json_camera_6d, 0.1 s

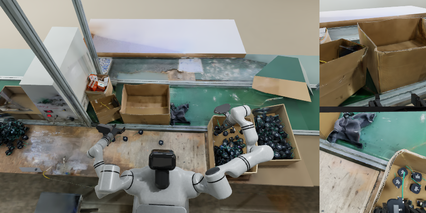R 400 162 1202, -4 42 91, 95 -28 17, 34. L -300 154 1337, 24 -33 91, 95 27 -15, 66. Camera 1323, 0 -53 -85
{"right": {"position": [0.400, 0.162, 1.202], "rotation": [-0.322, -0.866, 0.382, 0.946, -0.278, 0.168], "gripper": 0.034}, "left": {"position": [-0.300, 0.154, 1.337], "rotation": [0.201, -0.904, -0.377, 0.950, 0.274, -0.151], "gripper": 0.066}}

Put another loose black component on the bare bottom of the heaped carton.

{"right": {"position": [0.423, 0.173, 1.226], "rotation": [-0.330, -0.864, 0.380, 0.943, -0.284, 0.173], "gripper": 0.000}, "left": {"position": [-0.300, 0.154, 1.337], "rotation": [0.201, -0.904, -0.377, 0.950, 0.274, -0.151], "gripper": 0.066}}
